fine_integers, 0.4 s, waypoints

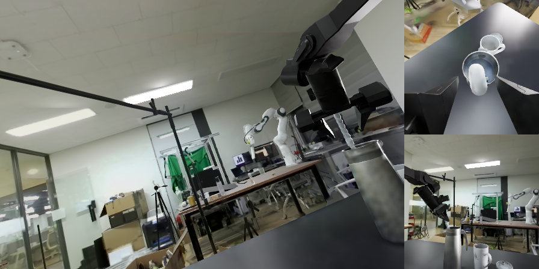R 522 26 278, 55 -33 -77, -55 -83 -4, 57. Camera 19 386 292, 98 -3 20, 4 -94 -34
52207,2554,27842,26902,-8376,9823,5665

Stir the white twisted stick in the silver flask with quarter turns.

52643,2277,27720,26892,-8563,9757,1610
